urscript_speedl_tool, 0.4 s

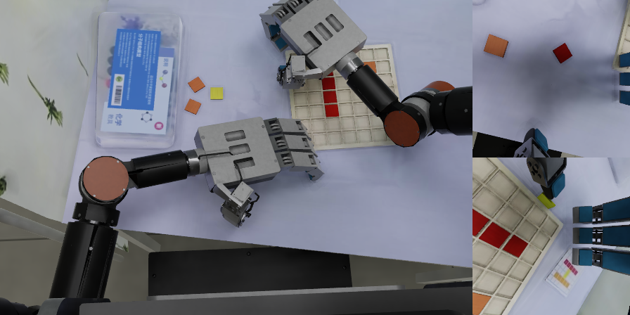R 93 867 464, -4 99 11, 8 11 -99, 27, tips -101 -66 136, -95 -105 132, -69 -121 128, -43 -136 124. L 31 873 187, -15 98 -13, 66 19 73, 142, tips -105 37 147, -155 202 129, -125 219 128, -95 235 127. Camera 907, 0 96 28, 100 0 0

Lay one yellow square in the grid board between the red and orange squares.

speedl(in_tool([0.002, 0.015, 0.000, -0.07, 0.03, 0.06]), a=5) # right
rq_move(198) # right
set_thumb([0.000, 0.000, 0.000]) # right
set_index([0.000, 0.000, 0.000]) # right
set_middle([0.000, 0.000, 0.000]) # right
set_ring([0.000, 0.000, 0.000]) # right
speedl(in_tool([0.000, 0.000, 0.000, 0.00, 0.00, 0.00]), a=5) # left
rq_move(6) # left
set_thumb([0.000, 0.000, 0.000]) # left
set_index([0.000, 0.000, 0.000]) # left
set_middle([0.000, 0.000, 0.000]) # left
set_ring([0.000, 0.000, 0.000]) # left
